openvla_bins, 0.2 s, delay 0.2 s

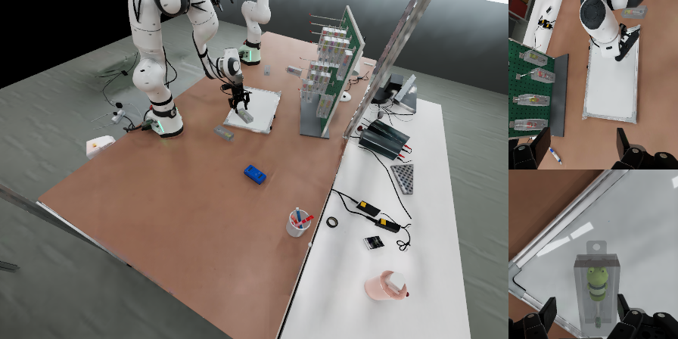R -82 -377 1303, 15 80 58, 79 -45 41, 72. L -159 -952 1180, 42 84 35, -84 21 50, 75. Camera 876, 6 -60 -80

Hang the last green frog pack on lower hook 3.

128 131 131 128 128 128 205 128 128 128 128 128 128 216
